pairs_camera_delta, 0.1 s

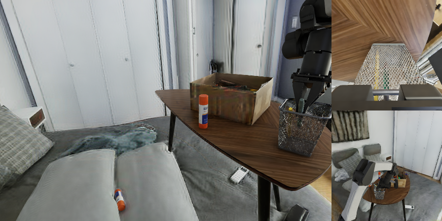R 307 4 463, -20 97 10, 76 22 -62, 7. Camera 304, -6 -92 -39

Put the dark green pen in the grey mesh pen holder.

position x=+0 y=+5 z=+10 rotation rx=+0.6 ry=-0.4 rz=-1.4 grip=-7
